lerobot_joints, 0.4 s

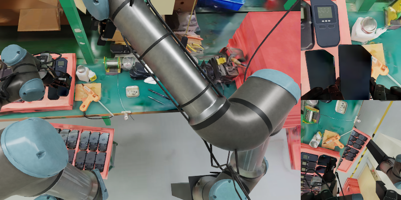R joints -51 -116 -45 -108 120 -69, 512 106 505, -30 40 -86, -92 -35 16, 72. L joints -66 -101 -117 -53 77 -148, 523 333 136, 7 -20 -98, -14 -97 19, 53. Camera 69 -2 1035, 37 -8 -92, -8 -100 5
{"right_j1.pos": -50.9, "right_j2.pos": -115.6, "right_j3.pos": -45.3, "right_j4.pos": -107.7, "right_j5.pos": 120.1, "right_j6.pos": -68.9, "right_grip.pos": 82, "left_j1.pos": -66.0, "left_j2.pos": -101.1, "left_j3.pos": -116.7, "left_j4.pos": -53.1, "left_j5.pos": 77.5, "left_j6.pos": -148.3, "left_grip.pos": 60}

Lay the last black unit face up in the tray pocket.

{"right_j1.pos": -50.9, "right_j2.pos": -115.6, "right_j3.pos": -45.3, "right_j4.pos": -107.7, "right_j5.pos": 120.1, "right_j6.pos": -68.9, "right_grip.pos": 83, "left_j1.pos": -66.6, "left_j2.pos": -103.1, "left_j3.pos": -113.2, "left_j4.pos": -53.7, "left_j5.pos": 90.3, "left_j6.pos": -155.5, "left_grip.pos": 14}
